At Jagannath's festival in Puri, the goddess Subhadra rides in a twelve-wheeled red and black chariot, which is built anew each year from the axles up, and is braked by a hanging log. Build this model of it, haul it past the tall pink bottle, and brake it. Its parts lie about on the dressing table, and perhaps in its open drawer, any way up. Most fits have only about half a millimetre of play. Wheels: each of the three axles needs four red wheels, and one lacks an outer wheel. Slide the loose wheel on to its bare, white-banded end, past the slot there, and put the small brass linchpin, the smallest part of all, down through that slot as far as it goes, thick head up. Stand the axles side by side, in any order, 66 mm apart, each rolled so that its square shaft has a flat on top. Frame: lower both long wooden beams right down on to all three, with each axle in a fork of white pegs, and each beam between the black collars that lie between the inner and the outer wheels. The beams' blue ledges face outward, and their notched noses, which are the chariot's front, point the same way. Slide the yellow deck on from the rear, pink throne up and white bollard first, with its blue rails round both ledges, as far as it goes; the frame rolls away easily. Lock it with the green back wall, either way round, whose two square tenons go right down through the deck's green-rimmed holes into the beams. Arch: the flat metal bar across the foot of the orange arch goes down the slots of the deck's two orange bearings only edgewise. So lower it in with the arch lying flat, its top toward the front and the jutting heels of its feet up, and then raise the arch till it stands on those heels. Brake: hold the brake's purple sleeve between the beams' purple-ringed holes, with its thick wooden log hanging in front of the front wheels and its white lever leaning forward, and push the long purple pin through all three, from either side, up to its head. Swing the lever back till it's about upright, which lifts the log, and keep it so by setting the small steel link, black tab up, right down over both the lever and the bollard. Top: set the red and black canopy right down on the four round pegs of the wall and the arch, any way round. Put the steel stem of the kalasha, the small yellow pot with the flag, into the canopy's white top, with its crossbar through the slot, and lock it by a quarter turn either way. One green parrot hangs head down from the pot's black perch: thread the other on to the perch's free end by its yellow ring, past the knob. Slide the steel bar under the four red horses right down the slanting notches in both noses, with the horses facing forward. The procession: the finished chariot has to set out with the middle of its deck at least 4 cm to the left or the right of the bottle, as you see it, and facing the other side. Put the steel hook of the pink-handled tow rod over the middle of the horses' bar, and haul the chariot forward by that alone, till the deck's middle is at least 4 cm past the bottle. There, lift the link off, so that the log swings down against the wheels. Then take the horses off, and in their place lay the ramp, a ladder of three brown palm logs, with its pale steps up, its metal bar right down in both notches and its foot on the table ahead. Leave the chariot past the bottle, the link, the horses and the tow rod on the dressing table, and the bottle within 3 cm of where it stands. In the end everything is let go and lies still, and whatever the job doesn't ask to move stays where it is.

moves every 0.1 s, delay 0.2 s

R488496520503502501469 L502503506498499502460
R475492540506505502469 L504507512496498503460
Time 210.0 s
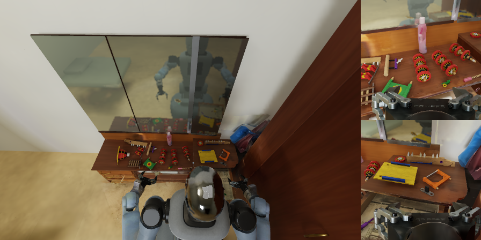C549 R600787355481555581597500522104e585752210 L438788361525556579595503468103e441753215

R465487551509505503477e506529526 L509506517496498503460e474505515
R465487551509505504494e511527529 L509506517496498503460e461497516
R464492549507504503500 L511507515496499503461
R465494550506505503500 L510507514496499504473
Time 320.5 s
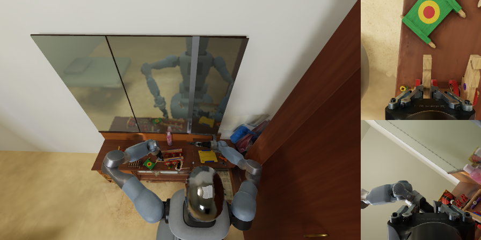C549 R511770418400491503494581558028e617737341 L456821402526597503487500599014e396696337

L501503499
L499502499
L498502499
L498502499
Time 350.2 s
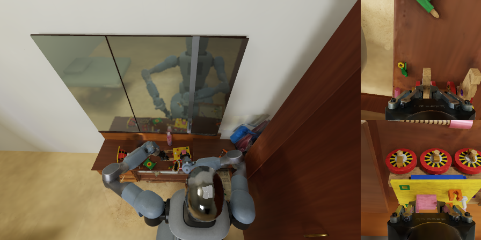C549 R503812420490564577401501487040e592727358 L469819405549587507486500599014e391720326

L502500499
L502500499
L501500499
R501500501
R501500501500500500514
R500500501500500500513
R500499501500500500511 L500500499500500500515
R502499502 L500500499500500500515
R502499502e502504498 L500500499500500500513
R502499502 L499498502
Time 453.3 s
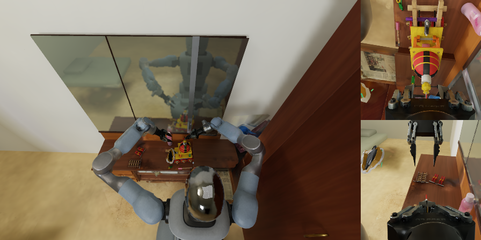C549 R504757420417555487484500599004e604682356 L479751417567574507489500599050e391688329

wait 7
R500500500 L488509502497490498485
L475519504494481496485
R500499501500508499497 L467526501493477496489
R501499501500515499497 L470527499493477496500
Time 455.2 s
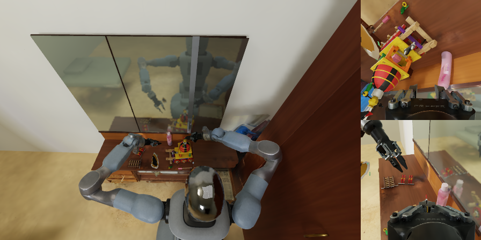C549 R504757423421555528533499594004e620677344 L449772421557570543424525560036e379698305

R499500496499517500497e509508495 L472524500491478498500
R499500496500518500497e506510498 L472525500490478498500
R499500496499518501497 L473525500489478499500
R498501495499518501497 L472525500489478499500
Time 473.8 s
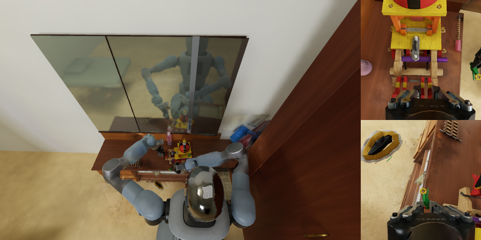C549 R475819381447582523480462590013e591708362 L459811409535594504511500401021e392714331

L478501498
L478501498
L478501498
L478501498
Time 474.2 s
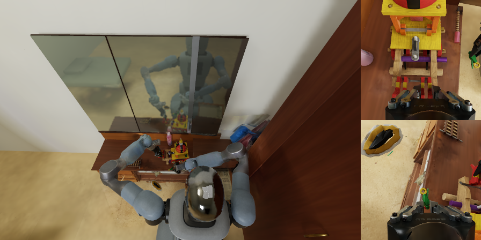C549 R475819381447582523480462590013e591708362 L451811408535594504511500401021e390713327

L478501498
L483501498
L488501499
L491501499
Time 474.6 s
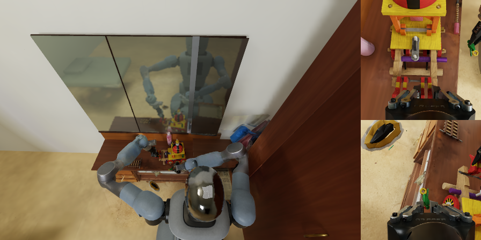C549 R475819381447582523480462590013e591708362 L444811407535594504511500401021e388712324

L490501499
L492501499
L496501500
hold
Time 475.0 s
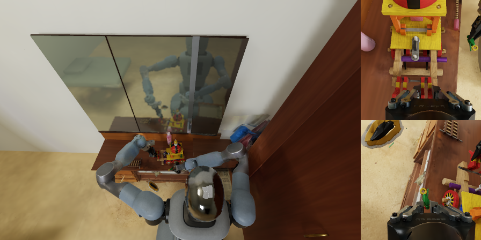C549 R475819381447582523480462590013e591708362 L441811407535594504511500401021e387712323

hold
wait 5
R505493502494500509490 L500500500500500500514
R511486504488501517490 L500500500500500500513
R520485512486503519490 L500500500500500500511
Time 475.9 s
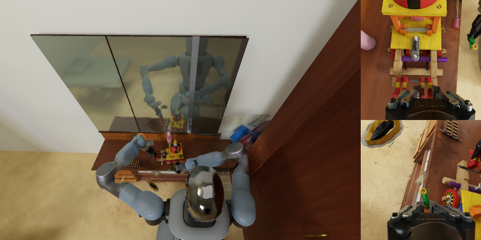C549 R475819380444580521481463591013e593708362 L440811407534594504512500401021e387712323

R516484509486502520490
R516485509486502520490e536522478
R517486510486503519490e530526478
R517485510486503519490 L498490499
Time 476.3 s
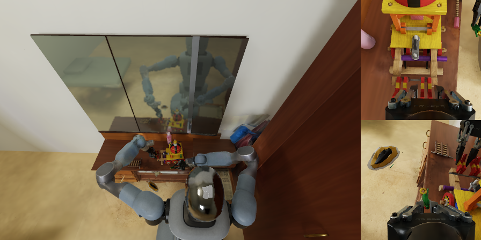C549 R480811382424564506490479597013e608712355 L439811407534594504512500401033e387711323

R517485510486503520490 L494481499
R517485512486503520490 L491474501
R518485512487503520490 L491471501
R518482516488505520490 L509480491502501498495
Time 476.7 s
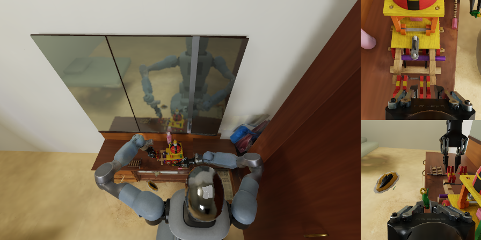C549 R485804384408539496495498600013e617722348 L438807406534594503512499401033e386710321

R519482517489506520490e505535481 L527489482504502496495
R519479520491507521490e504537478 L544502472504503495500
R518476523492510522490 L549509470504504495500
R517472529496513520490 L552514469503504495500
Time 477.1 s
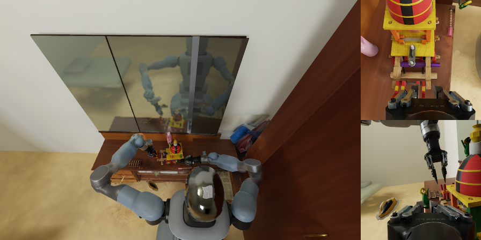C549 R491794389400509497499515599013e619733341 L443801403537593507511503401029e384708317

R516469532499516518490 L552515471503503495500e499515494
R515465536502518517490e502526478 L551519473502503496500e503519501
R513466537503518515490e498530477 L551522476501503497500
R509475534502513511490 L551526482499503498500
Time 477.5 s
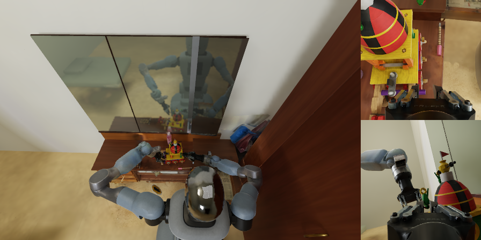C549 R497781402403481517513521597013e619743335 L463806393543590511508509401028e383712314

R505483530501508506490 L550529486498503499500
R504491527501504502490 L540527490498502500500
R504495524e487513499 L529522493498501501500
R502497517e489514496 L519517497
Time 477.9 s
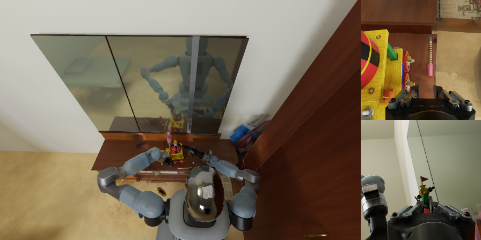C549 R499772414411468532526522594013e617751331 L483816388545589510504509400028e387719321

R504499512 L516514497
R502502504 L509510498
R501501502 L506506497499501501500
R500501500 L502503499
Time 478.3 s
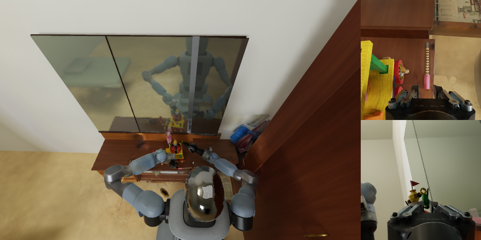C549 R500771420411468532527521594013e614754330 L491822387545589509504508400028e392724327

Re498505496
Re498505496 L498501501
hold
hold
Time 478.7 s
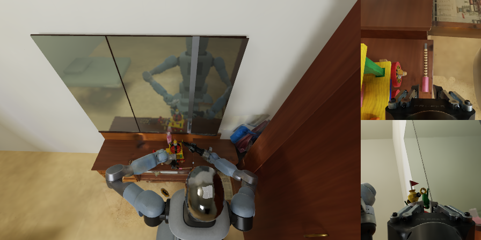C549 R500771421411468532527521594013e613755330 L492823387544589508503507400028e393725328

hold
hold
hold
R499501499500499500490
R498501499
